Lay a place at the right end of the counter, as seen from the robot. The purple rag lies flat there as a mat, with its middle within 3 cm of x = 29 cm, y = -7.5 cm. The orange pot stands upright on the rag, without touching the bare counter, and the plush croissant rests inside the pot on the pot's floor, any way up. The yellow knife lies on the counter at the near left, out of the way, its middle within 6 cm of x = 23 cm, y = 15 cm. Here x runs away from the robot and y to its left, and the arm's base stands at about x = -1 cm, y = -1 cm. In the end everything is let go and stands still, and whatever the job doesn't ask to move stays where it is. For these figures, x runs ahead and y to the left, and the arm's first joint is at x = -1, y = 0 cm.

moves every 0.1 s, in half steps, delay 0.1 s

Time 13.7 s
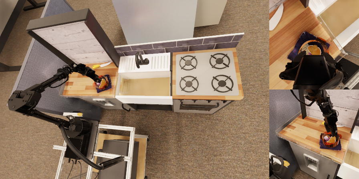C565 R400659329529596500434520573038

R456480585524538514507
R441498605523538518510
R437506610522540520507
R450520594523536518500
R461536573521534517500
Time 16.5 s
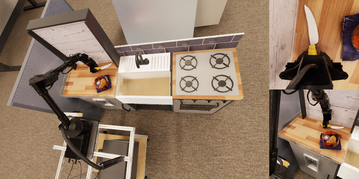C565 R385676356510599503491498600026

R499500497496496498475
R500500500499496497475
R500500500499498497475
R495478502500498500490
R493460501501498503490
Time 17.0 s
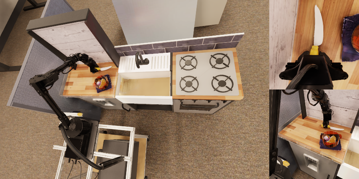C565 R385676355511599501491500600025

R486454492
R482454482502502501490
R483472484
R490492492
R498498495
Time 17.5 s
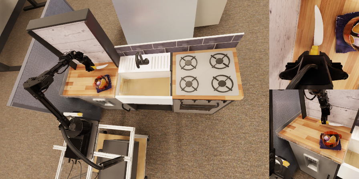C565 R383668354511599502490499599025

R498498495
R498498495
R498498495
hold
hold
hold
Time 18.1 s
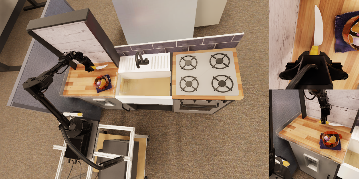C565 R382668354511599502490499600025

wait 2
R486502492501498498490
R470500483503496497490
R440498466505496498490
R417498450
R406498445503494499490
R404498445504492500490
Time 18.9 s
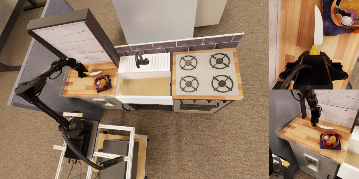C565 R367668342511599499493502600025

R404498445504494500490
R405498443504494500490
R404502445504494502490
R404506445503494503490
R427522457502496501490
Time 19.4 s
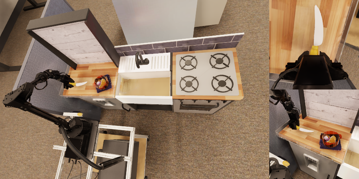C565 R344668327511599499493501600025

R450536468501494498490
R479540487
R498544499499494497490
R501526503501496498514
R501512503501498498513
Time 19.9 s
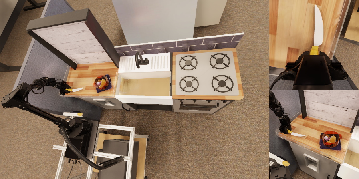C565 R337675322512599499491502600026

R500504504502498501511
R500504504
R500506504
R500504506
R501504503
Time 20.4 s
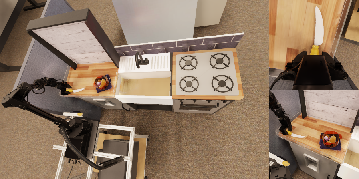C565 R337675322511599500491501600037

R500502504
hold
hold
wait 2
R496472500
R492446499498500504500
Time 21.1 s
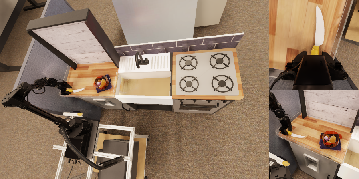C565 R337675323511599500490501600037

R501430492497500507500
R511420485499502508500
R513414479500502511514
R512410481501502513514
R511412483503502514508
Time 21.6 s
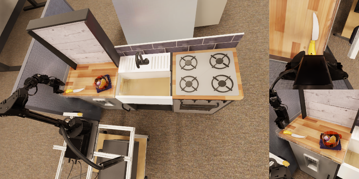C565 R338656320505600501489500599049

R508414486503502514500
R506446492502502510500
R503478499
R501492498
R501494498
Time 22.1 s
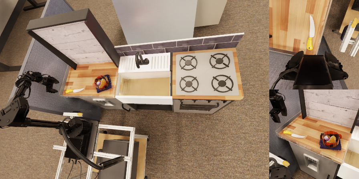C565 R340647317499600502490498599050

R501494498
R501494498
R501496498
hold
hold
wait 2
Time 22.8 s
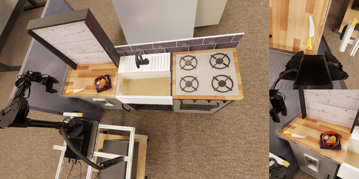C565 R340646317499600501490498599050

hold
hold
hold
hold
hold
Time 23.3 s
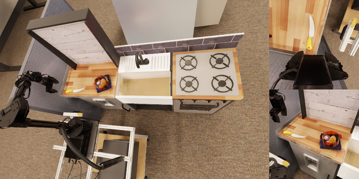C565 R340646317499600501490498599050

hold
hold
hold
hold
hold
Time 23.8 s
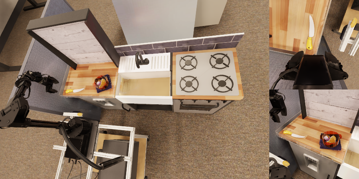C565 R340646317499600501490498599050

done
